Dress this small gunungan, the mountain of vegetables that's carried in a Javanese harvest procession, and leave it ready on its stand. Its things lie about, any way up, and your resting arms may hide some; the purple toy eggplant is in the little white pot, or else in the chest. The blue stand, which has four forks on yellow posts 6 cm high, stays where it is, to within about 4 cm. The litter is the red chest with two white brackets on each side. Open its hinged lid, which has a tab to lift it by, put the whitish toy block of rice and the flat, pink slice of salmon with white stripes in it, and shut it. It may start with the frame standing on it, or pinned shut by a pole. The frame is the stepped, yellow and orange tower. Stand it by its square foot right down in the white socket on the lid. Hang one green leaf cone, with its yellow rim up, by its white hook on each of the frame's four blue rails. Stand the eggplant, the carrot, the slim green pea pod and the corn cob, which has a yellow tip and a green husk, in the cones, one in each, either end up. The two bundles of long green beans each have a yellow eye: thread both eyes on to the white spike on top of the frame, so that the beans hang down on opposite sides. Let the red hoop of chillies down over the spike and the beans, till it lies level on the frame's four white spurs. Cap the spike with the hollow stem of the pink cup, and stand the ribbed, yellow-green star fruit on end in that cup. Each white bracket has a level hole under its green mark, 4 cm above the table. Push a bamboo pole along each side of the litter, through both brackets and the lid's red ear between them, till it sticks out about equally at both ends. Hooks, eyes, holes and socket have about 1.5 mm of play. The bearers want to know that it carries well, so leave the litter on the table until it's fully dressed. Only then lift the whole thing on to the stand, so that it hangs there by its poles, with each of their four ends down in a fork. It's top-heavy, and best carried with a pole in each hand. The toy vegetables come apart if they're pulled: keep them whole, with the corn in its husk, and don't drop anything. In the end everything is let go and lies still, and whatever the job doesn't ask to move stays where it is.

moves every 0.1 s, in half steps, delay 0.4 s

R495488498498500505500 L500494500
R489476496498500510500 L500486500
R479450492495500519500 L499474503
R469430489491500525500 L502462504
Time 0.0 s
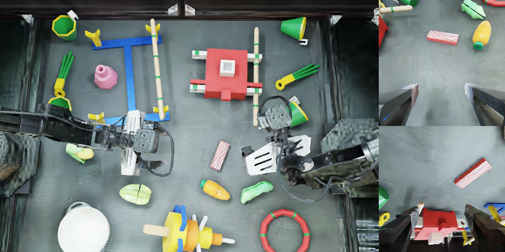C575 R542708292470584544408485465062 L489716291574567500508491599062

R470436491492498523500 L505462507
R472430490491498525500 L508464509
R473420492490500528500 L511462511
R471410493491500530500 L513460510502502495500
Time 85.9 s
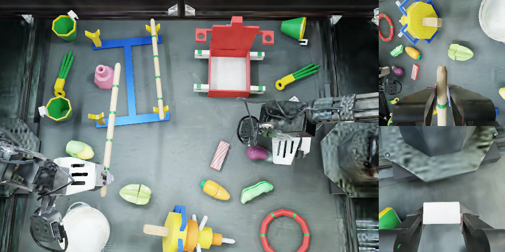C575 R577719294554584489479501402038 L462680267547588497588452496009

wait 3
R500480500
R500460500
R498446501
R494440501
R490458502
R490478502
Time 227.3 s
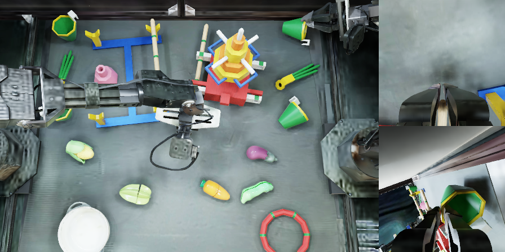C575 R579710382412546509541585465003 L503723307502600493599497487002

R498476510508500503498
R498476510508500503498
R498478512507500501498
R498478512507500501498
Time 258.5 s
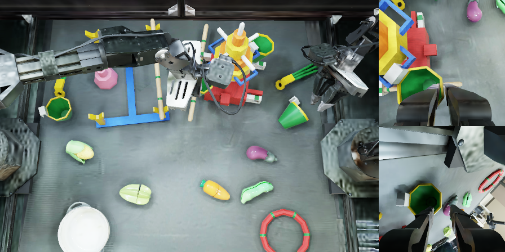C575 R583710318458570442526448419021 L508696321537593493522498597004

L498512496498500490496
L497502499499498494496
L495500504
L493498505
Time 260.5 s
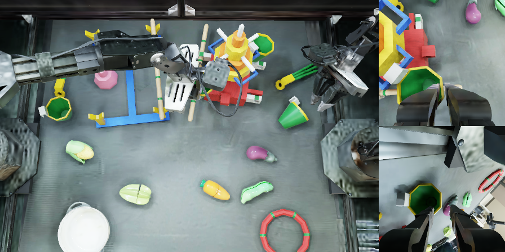C575 R583710318458570442526448419021 L508698320541591493523498597004

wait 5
R497504497 L502500499499500498514
R493508494 L502500499500500500510
R487520484 L500500500500500500506
R481528476
R477532473 L499498498
R478532470 L497496499
R483524477 L492484501
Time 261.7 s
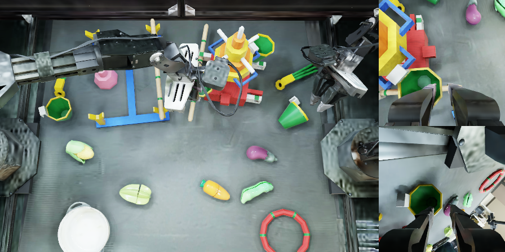C575 R582712317457570442525448418021 L508697320542591493523497597014

R488518483 L487476501
R494510492 L489480505
R498504494 L491482504
R498502494 L491482504
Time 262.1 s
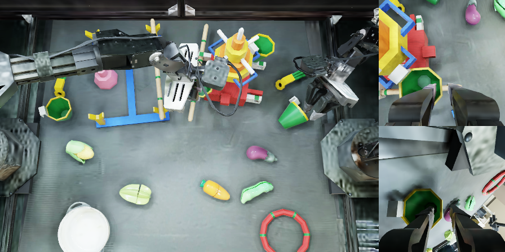C575 R579717313458570442525448418021 L508696320542591493523497597014

R498502496 L493482503
R498500496 L494484502
R498500496 L495486504
R498500496 L499492503
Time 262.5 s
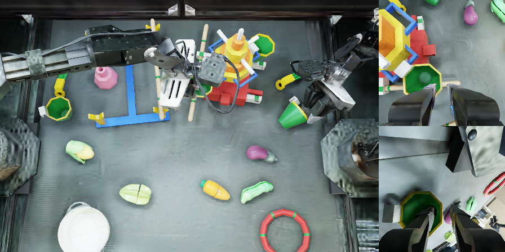C575 R579718312457570442525448418021 L506692320542591493523498597014

R498500496 L500492504
R498500496 L499490503
R498500496 L497486503
L499488503
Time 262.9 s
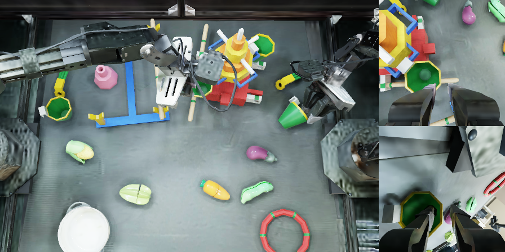C575 R578718312457570442525448418021 L505690320541591492523498597014

L502492504
L503496503
L504496505
L504496505
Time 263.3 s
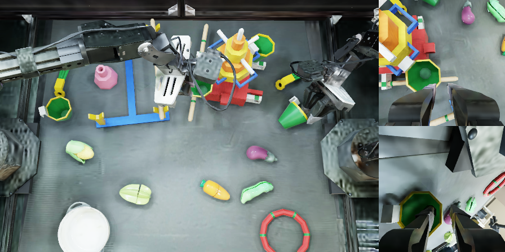C575 R578718312458570442525448419021 L504689320541591492523498597014

L504496505
L505496502
L505496502
L505496502
L505496502
L503498503
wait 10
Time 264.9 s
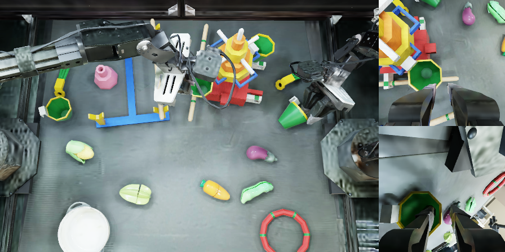C575 R578718311458570442526448419021 L504688321542591493523497597014

R500500500499500498479
R500500500499500498479
R500500500500500500492
hold
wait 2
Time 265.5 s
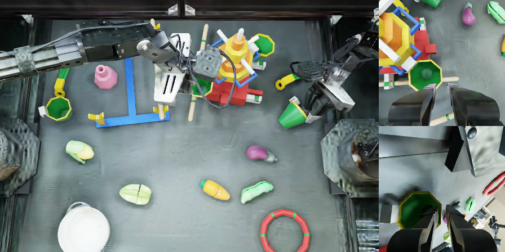C575 R578718311458570442526448419003 L504688321542591493523497597014

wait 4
R500480500
R500460500
R501448502
R499444507
R498462510
R498480512
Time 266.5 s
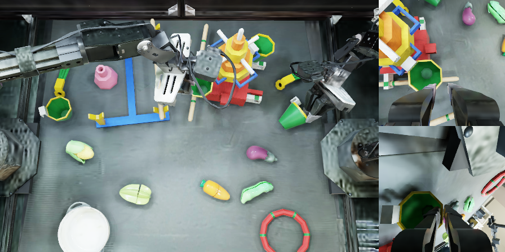C575 R578715310458569441526447420004 L504688321542591493523498597014

R498492512
R498496510
R499496509
R499496509
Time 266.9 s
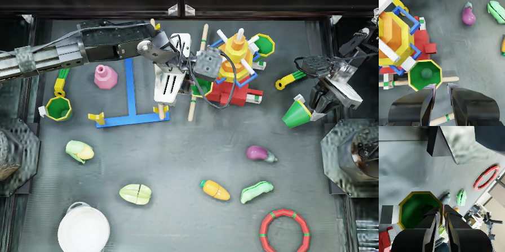C575 R578709310458569440527446420004 L504688321542591493523498597014

R499498509
R498498510
R498496512
R498498510
R498498510
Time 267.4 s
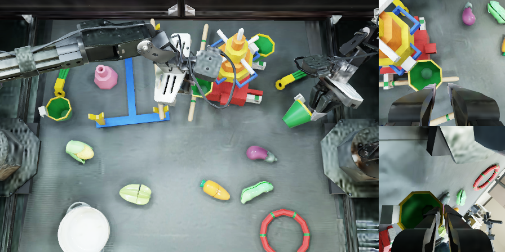C575 R578709310458569441526447420004 L504688321542591493523498597014

R498498510
R498498510
R498498510
R499498509
R500498504
R500498504
hold
R491486524510496493498 L471500508499512503506
R481472543518490486498 L442504516497522503506
R478468544520486487498 L428504520496522506500
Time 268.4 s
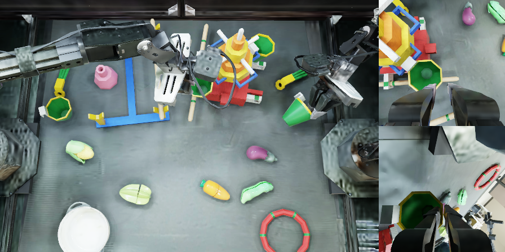C575 R578708311458569441526447419004 L504688321542591493523498597014

R476462541522484486498 L421504519496522506500
R476460541526486484498 L418508511493526505500
R474460535525486487498 L421508510493526505500
R477462527525486487498 L419512509493524505500
R480464524524486485498 L415516506493526505500
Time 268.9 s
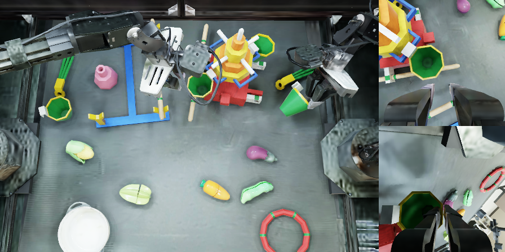C575 R575704318467578447526453415004 L495689325538592487536499593019

R480466519524486485498 L418516502493524505500
R481468512526486484498 L415520499492524506500
R482468508527488486498 L413522496492526506500
R485472504525488487498 L416522492492524506500
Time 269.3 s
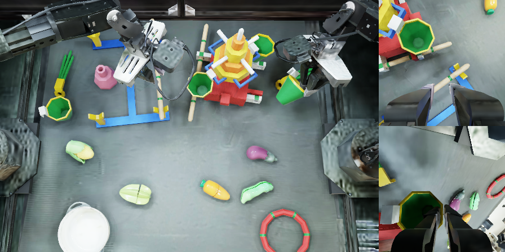C575 R571698323479588456529463412004 L481691328533592479551502586019

R485474500527488486498 L415522489489524505500
R483474496527488486498 L413524485488526503500
R482476494527488486498 L417522483488524503500
R481478491527488486498 L415524480488524503500
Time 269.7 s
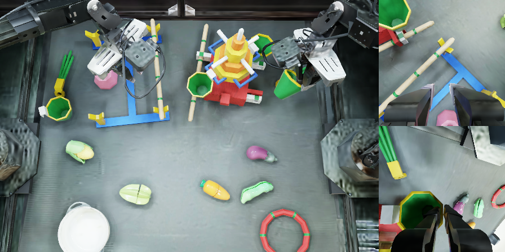C575 R569693324491594468532472409004 L467694330526592471564506577019

R477478488527488486498 L414524476486526502500
R477480486525488487498 L417524475486524502500
R475484487527488486498 L418528476487524501500
R473488488526488484498 L414530476489526500500
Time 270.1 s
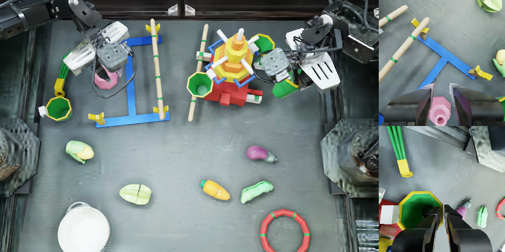C575 R566690323502598482535482408004 L454697329521591464575509565019

R473490488524486485498 L418530476489526500500
R470496491524488485498 L417530475489526500500
R472500495523488483498 L419530474489526500500
R472500497522490486498 L426528475489522500500
